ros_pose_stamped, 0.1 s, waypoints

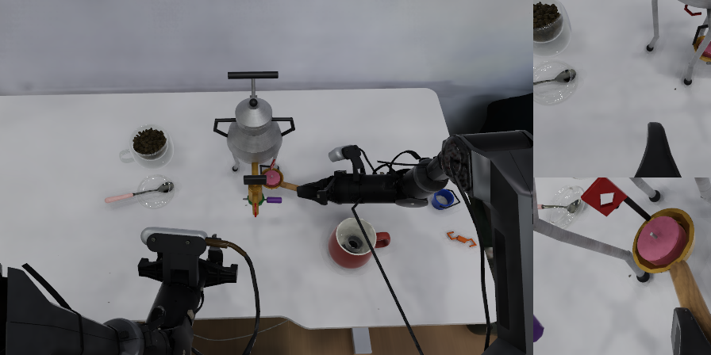R 406 -106 66, 26 83 -49, 51 -55 -66, 13. L 239 97 217, 83 -10 -55, -11 -99 2, 43. Camera -1 0 850, 49 -2 -87, -4 -100 1
right_pose: {position: {x: 0.4058, y: -0.1055, z: 0.0656}, orientation: {x: -0.845, y: -0.175, z: -0.247, w: 0.441}}
right_gripper: {position: 0.0130}
left_pose: {position: {x: 0.2390, y: 0.0969, z: 0.2174}, orientation: {x: 0.879, y: -0.044, z: 0.474, w: 0.034}}
left_gripper: {position: 0.0430}

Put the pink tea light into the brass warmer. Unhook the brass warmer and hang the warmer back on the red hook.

right_pose: {position: {x: 0.4128, y: -0.0973, z: 0.0648}, orientation: {x: -0.849, y: -0.157, z: -0.247, w: 0.439}}
right_gripper: {position: 0.0000}
left_pose: {position: {x: 0.2387, y: 0.0974, z: 0.2175}, orientation: {x: 0.879, y: -0.044, z: 0.473, w: 0.036}}
left_gripper: {position: 0.0426}
